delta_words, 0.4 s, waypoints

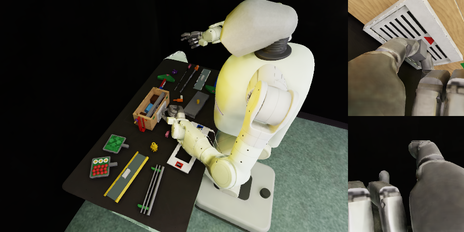R 60 593 1202, -100 5 -5, -1 -78 -62, 48, tips -36 -68 203, -33 -124 202, -15 -76 100, 4 -80 92, 22 -87 79. L -59 808 722, -87 16 47, 46 -10 88, 12, tips -29 94 190, -30 113 190, -12 79 98, 5 80 91, 24 86 80. Camera 863, 0 76 65, 100 0 0

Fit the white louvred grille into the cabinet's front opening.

R right 0 tipaway 0 close 1t500500500i500500500l500500500 L down 4 near 1 tipaway 0 close 12t500500500i500500500r500500500
